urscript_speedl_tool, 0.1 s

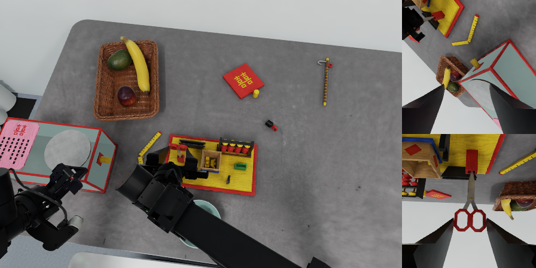R -57 619 210, 12 57 81, -99 3 12, 45. L -272 554 122, 24 77 59, -72 55 -43, 62. Camera 765, 0 92 38, 100 0 0

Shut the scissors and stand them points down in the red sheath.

speedl(in_tool([0.023, 0.000, 0.011, 0.00, 0.00, 0.00]), a=5) # right
rq_move(156) # right
speedl(in_tool([0.000, 0.000, 0.000, 0.00, 0.00, 0.00]), a=5) # left
rq_move(74) # left
